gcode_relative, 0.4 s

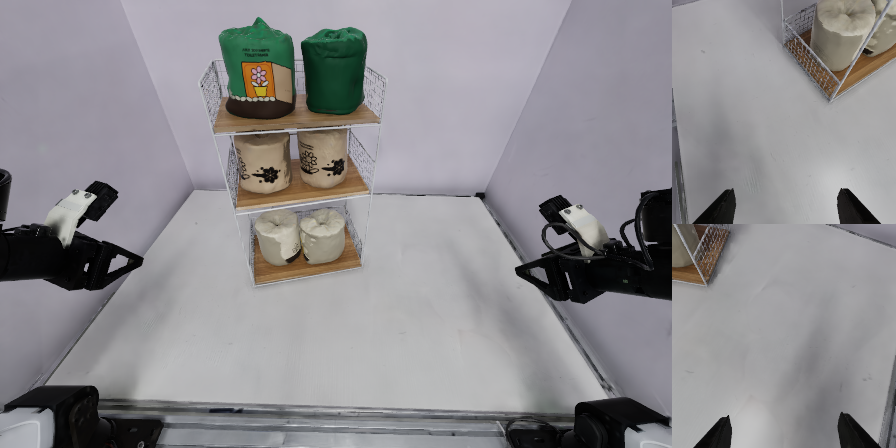R 221 -341 240, 68 27 -68, 41 -91 6, 63. L 207 365 252, 66 -23 -71, -33 -94 0, 63. Camera -87 6 590, 76 0 -66, 2 -100 2

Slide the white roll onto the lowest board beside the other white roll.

T1 G91 G1 X-7.7 Y-16.5 Z7.1 A0.8 B0.1 C-5.3 S63.8
T2 G91 G1 X0.0 Y0.0 Z0.0 A0.0 B0.0 C0.0 S63.0
